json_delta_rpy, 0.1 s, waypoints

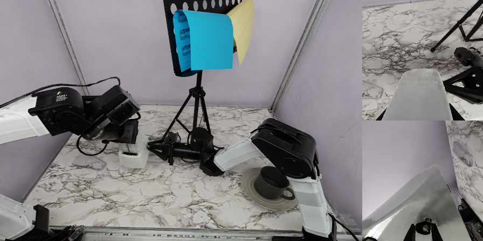R 267 104 156, 13 99 2, -28 5 -96, 19. L 239 168 256, 70 -8 -71, -13 -99 -2, 58. Camera -161 -4 633, 77 0 -64, 2 -100 2

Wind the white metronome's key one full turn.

{"right": {"position": {"x": 1.2, "y": -3.5, "z": -4.4}, "rotation": {"roll": -0.4, "pitch": 11.9, "yaw": 0.3}, "grip": 0.00}, "left": {"position": {"x": -1.4, "y": -2.1, "z": -2.4}, "rotation": {"roll": 0.1, "pitch": 0.2, "yaw": -0.6}, "grip": 0.19}}
